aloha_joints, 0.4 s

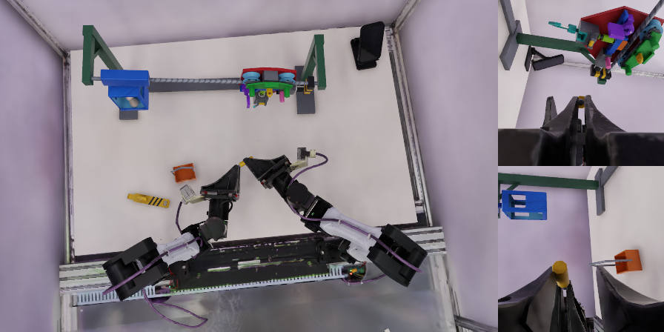R joints 48 75 26 41 18 84, 278 -18 194, 85 50 -15, -5 -20 -98, 42. L joints -65 87 20 67 -55 -100, 260 31 199, 99 -17 0, 3 18 98, 5. Camera 40 21 1391, 19 -3 -98, -10 -99 1
[-1.129, 1.511, 0.353, 1.177, -0.961, -1.739, 0.06, 0.843, 1.309, 0.446, 0.711, 0.319, 1.465, 0.49]

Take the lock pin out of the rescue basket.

[-1.129, 1.511, 0.353, 1.177, -0.961, -1.739, 0.00, 0.831, 1.321, 0.467, 0.735, 0.298, 1.459, 0.49]
